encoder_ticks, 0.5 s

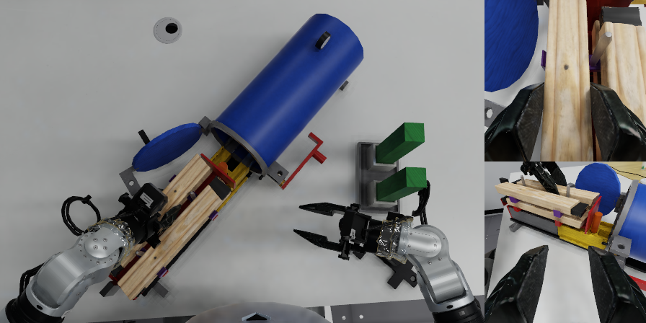R joints 21 -55 -2 -30 40 9 57, 186 -86 149, 28 92 -26, 96 -29 0, 34. L joints 0 66 1 -46 -74 63 4, 230 131 116, 51 -46 -73, -67 -74 0, 35. Camera 123 12 839, 23 -1 -97, -4 -100 0
2285,1427,2024,1712,2500,2148,2698,34,2051,2804,2057,1527,1204,2767,2089,35

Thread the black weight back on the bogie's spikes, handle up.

2285,1427,2024,1712,2500,2148,2698,34,2050,2806,2052,1527,1202,2775,2094,50
